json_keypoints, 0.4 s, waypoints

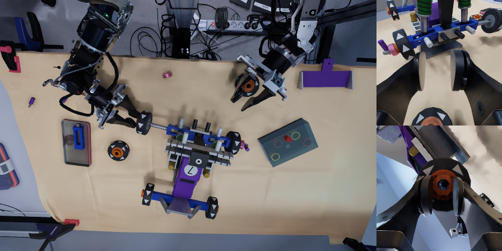R 324 -159 74, 65 70 -29, -60 24 -77, 24. L 250 140 132, 79 -61 -4, -61 -79 -1, 29. Camera 120 12 679, 34 -2 -94, -2 100 -2
{"right": {"points": [246.5, -242.9, 109.2, 337.5, -163.8, 90.9, 311.2, -153.5, 57.3]}, "left": {"points": [155.4, 213.7, 137.3, 235.3, 121.0, 131.9, 265.4, 159.8, 132.5]}}

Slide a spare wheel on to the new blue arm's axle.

{"right": {"points": [248.1, -238.3, 110.3, 331.4, -156.0, 82.3, 319.3, -151.3, 67.0]}, "left": {"points": [155.4, 213.7, 137.2, 235.3, 120.9, 131.7, 265.4, 159.9, 132.3]}}
